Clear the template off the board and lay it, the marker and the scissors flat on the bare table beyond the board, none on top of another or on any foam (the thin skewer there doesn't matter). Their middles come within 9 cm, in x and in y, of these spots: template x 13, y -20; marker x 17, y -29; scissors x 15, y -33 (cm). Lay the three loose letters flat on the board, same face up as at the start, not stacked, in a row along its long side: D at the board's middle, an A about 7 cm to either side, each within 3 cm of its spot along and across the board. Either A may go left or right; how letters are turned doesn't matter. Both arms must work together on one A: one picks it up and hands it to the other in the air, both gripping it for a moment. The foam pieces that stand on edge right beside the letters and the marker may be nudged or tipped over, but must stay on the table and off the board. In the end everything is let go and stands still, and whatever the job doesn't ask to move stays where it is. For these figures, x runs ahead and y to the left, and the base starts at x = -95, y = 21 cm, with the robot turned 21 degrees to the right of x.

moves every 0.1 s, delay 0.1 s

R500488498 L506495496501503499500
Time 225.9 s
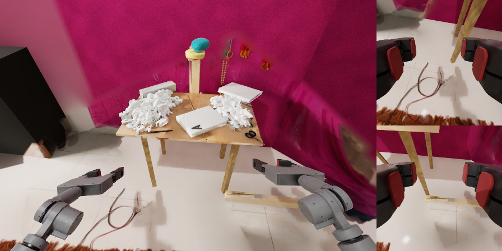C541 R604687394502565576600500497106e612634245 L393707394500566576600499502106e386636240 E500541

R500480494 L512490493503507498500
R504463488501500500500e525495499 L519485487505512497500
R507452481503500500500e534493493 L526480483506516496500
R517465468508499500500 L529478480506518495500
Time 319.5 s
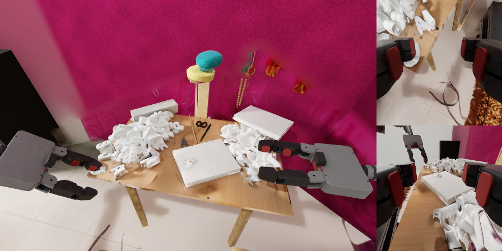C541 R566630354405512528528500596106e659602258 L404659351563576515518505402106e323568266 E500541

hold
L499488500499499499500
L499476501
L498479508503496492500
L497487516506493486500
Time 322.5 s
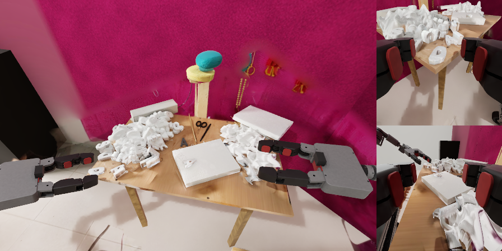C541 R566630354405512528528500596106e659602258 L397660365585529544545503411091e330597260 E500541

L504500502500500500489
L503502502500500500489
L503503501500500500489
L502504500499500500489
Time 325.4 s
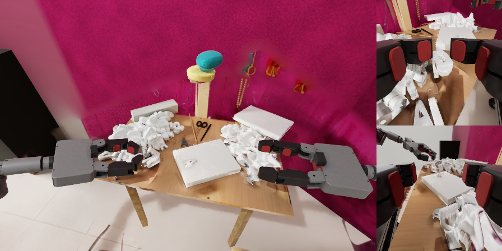C541 R566630353405512527527500596106e659601258 L459643372588530537538504408007e337599267 E500541

L565497509501503500500
L565498509500503500500
L565498509500503500500
L565498509
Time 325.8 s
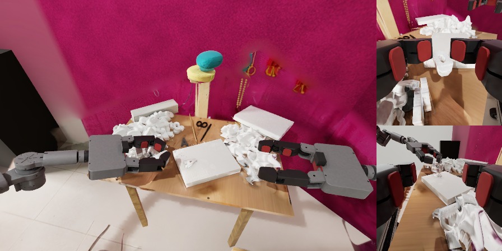C541 R566630353405512527528500596106e659601258 L483643375589529534535503406007e347601279 E500541

L565498508501503500500
L565498508501503500500
L566498509501503500500
L561501507
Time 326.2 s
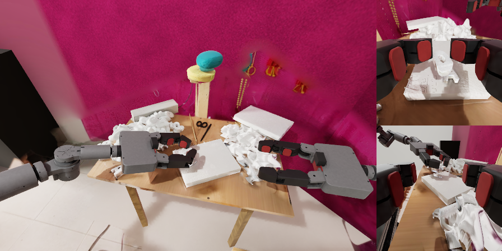C541 R566630353405512527528500596106e659601258 L509643379590529531531504405007e364604291 E500541

L555504506500502500500
L534515504e540514503
L515523501e529520493
L505523498
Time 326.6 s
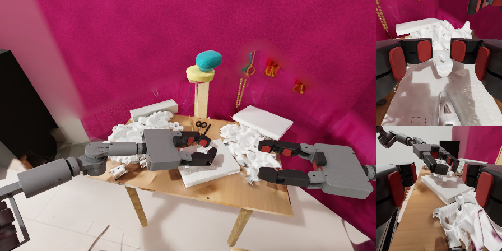C541 R567631354405512528529500596106e659602257 L525651383591530529529504404007e380608297 E500541

L501516498
L500508499
hold
hold
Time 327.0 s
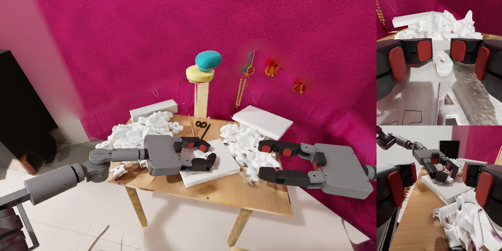C541 R566631354405512528528500596106e659602258 L524654382591530529529504404007e382610296 E500541

hold
hold
L501478500500501500540
L500457500500501500540
L489465498500500501540
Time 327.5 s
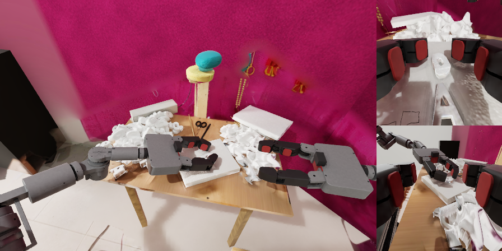C541 R566631354405512528528500596106e659602257 L525645382591529528528503404049e378607297 E500541

L477483496500500503540
L461497489499501507540
L449500486498501509526e458479494
L442500486498501509511e457480489
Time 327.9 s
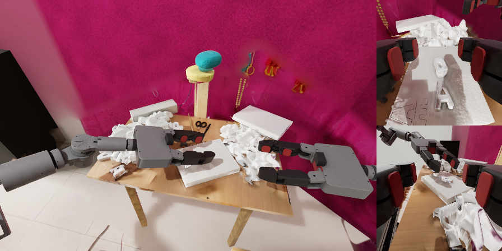C541 R566631354405512528528500596106e659602258 L508640377589538526527504404106e362596298 E500541

L440503485499501510500
L440502484498501510500
L441501484498501509500
L441500485498501509500e470482483
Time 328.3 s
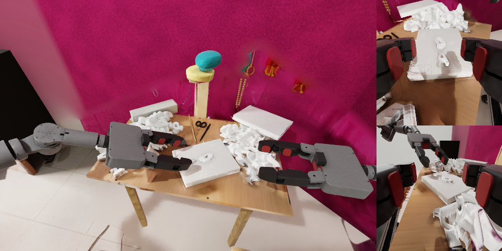C541 R566631354405512528528500596106e659602258 L484641370583551523524505403106e347586292 E500541

L441501484497502509500e474484482
L441502483498502510500
L441501482498501510500
L441500483498501509500
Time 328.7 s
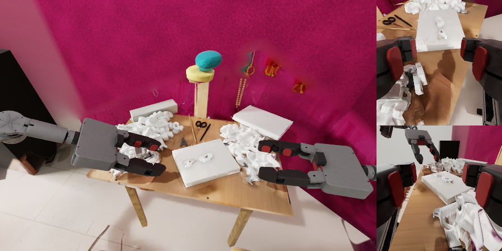C541 R566631354405512528528500596106e659602258 L459642362576562519521504402106e336577285 E500541

L441500484497501509500e481480482
L442500484497501509500e484481483
L442500483498501509500
L446508484498501509500
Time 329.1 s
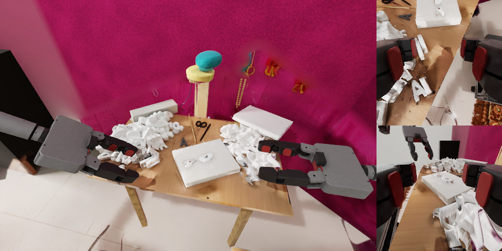C541 R566631354405512528528500596106e659602258 L436643356567572516519504402106e329569278 E500541

L451516486498501508500
L470521492499501505500
L487524496
L497515499
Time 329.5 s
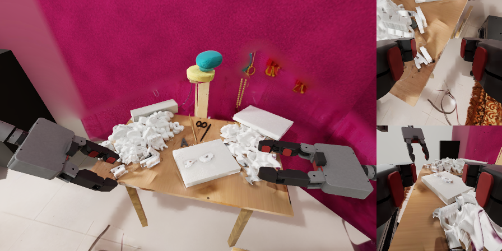C541 R566630354405512527527500596106e659601258 L425650350563576515519503402106e327566272 E500541

L499505499
hold
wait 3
L498511500
L497523500
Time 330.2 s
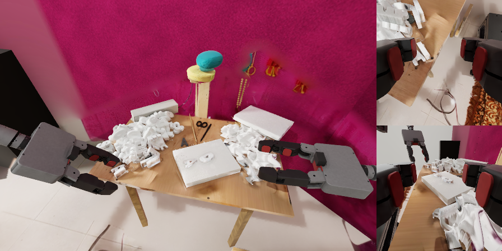C541 R566630353405512527528500596106e659601258 L425652351563576515518504402106e327567271 E500541

L498522500
L499517500
L500509500
L500502500
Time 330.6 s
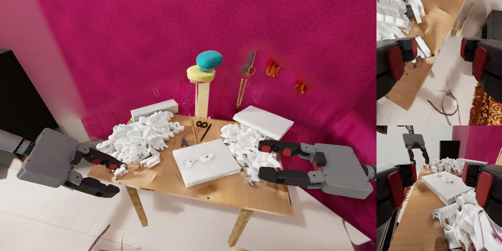C541 R566630353405512527527500596106e659601258 L425658352564576516518505402105e327570271 E500541

L491501502
L482501504
L477501502499501500500
L475501499499503500500
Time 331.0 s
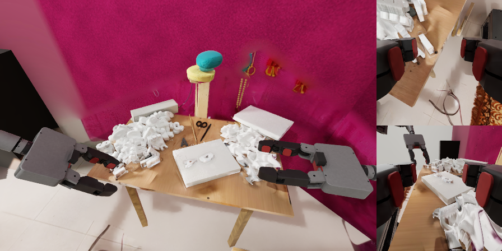C541 R566630353405512527528500596106e659601258 L420658353564575515516505401106e327570271 E500541

L476501497499504500500
L477501496499504500500
L477501495499504500500
L477500494499504500500
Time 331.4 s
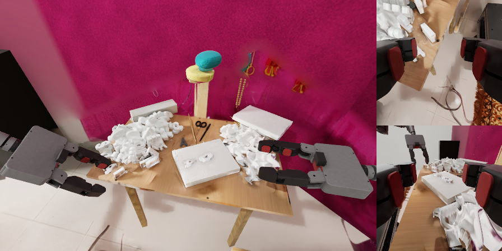C541 R566631354405512528528500596106e659602258 L410658353565575510508506401106e327571275 E500541

L479501495498504501500
L481501495499504501500
L489501497
L496501498
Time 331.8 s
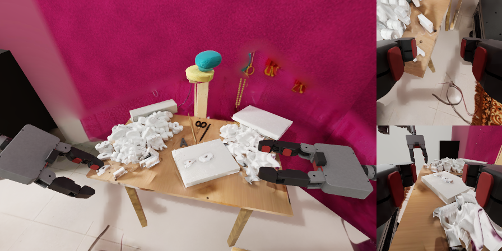C541 R566631354405512528528500596106e659602258 L404658352565575506502506400106e328571276 E500541

L499501499
L498501500
L498502499
L499502499
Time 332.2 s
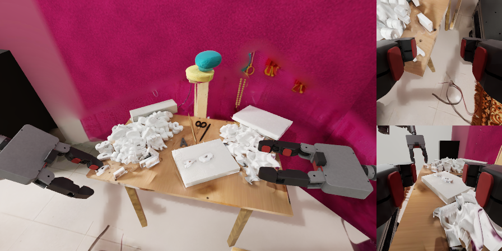C541 R566631354405512528528500596106e659602258 L403658352565576506502506400106e328570277 E500541

hold
L498501500
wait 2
L499501499
L499501499
L499501499
L499489500499498500500
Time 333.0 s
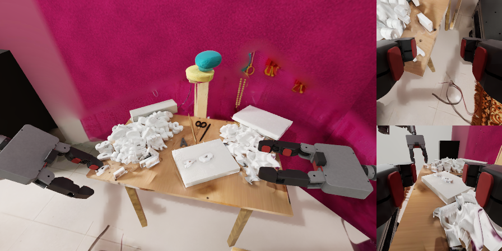C541 R566631354405512528528500596106e659602258 L403658351565576506503505400106e327570275 E500541

L498477500499497499500
L498481505502492493500
L500489511505486488500
L499497512506481485500
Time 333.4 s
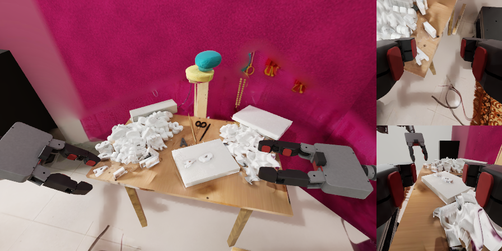C541 R566631354405512528528500596106e659602258 L402652354572567519519508402106e323569265 E500541

L498500514506479484500
L497503514505479483500
L498504513505479482500
L498506511505478482500
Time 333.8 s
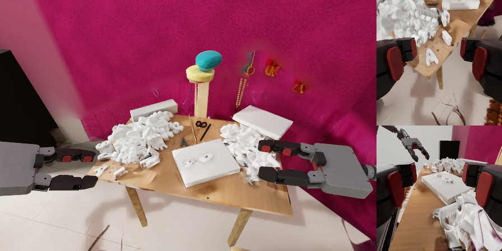C541 R566630354405512527527500596106e659601258 L402650359576548544545510411106e321573245 E500541

L497506510505478483500
L497503509504484487500
L498501508503489491500
L500500505502494496500
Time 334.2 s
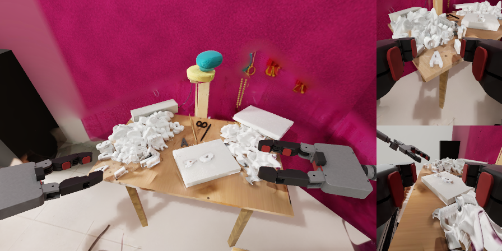C541 R566630354405512527527500596106e659601258 L400652362570531564566504425106e325590228 E500541

L500499501
hold
hold
hold
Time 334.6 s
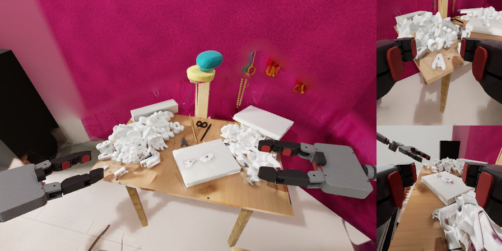C541 R566630353405512527527500596106e659601258 L401652363569530566568503427106e327593227 E500541

hold
L503509502500502500500
L505518504500504500500
L504517504
L501514502
L501507500
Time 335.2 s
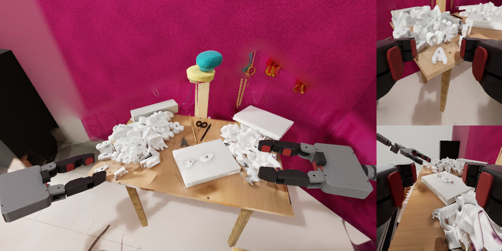C541 R566630353405512527528500596106e659601258 L402659364572530563565504424106e328596231 E500541

L500501500
hold
hold
L500500501500500500495
L499500501500500500495
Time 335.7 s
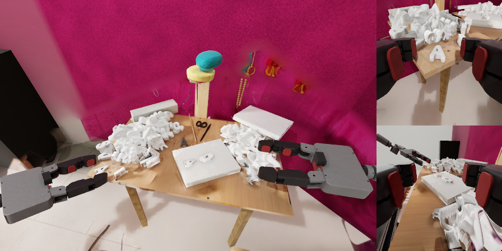C541 R566630353405512527527500596106e659601258 L402659364572530563565504424092e328597231 E500541

L499500501500500500489
L499502500500500500489
L499503500500500500489
L499504500500500500489
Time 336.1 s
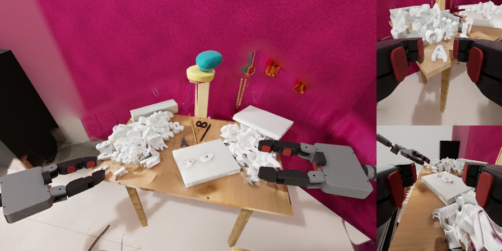C541 R566630353405512527527500596106e659601258 L401660364572530563565504424065e328597231 E500541

L500503501500500500489
L500502500500500500489
L500500500500500500489
L500500500500500500489
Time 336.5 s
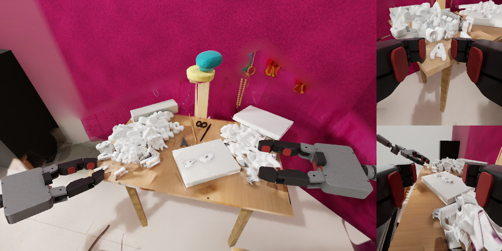C541 R566630353405512527527500596106e659601258 L401661364572530563565504424035e329598232 E500541

L500500500500500500489
L500500500500500500489
L500500500500500500491
L500500500500500500495
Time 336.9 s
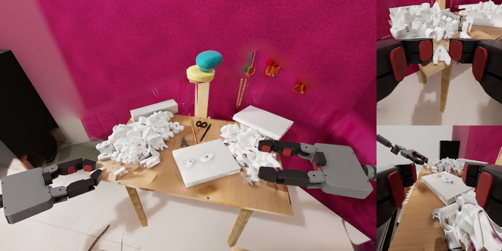C541 R566630353405512527527500596106e659601258 L402661364572529563565503424015e329598232 E500541

L500499500500500500495
hold
hold
hold
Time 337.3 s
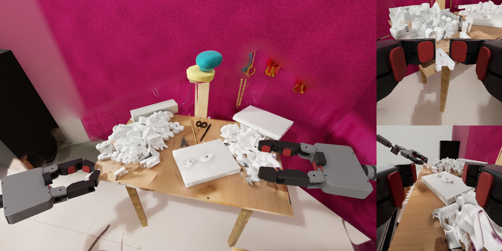C541 R566630353405512527527500596106e659601258 L402661364572529563565503424003e329597232 E500541

L500500500500500500505
hold
L500487500
L500473501
L510460502
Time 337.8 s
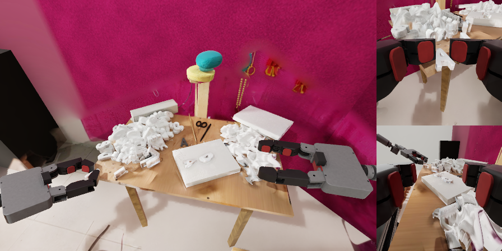C541 R566630353405512527527500596106e659601258 L402654364571530563565504424003e327594231 E500541

L520453503500501500500
L540469505500503500500
L556487508500505500500
L563496510500505500500e500501532
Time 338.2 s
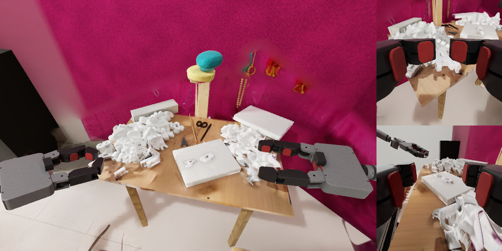C541 R566630353405512527527500596106e659601258 L421644367575530559562503421003e325591236 E500541

L563496512501504500500
L563498512500504500500
L565497512500505500500
L565496513501505501500
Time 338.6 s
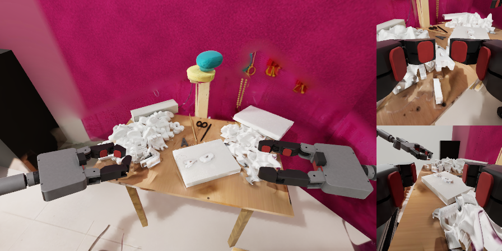C541 R566630353405512527528500596106e659601258 L444643371578530555557502418003e328593250 E500541

L565496512501505501500
L565497512501504500500
L565497512501504500500
L566497511501505500500
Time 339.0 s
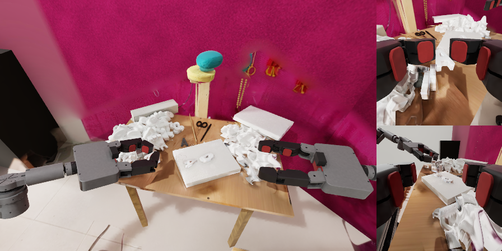C541 R566630353405512527528500596106e659601258 L471643375581530550552503414003e337598268 E500541

L566496511501505500500
L566496511501505500500
L566497511501505500500
L567497511501505500500
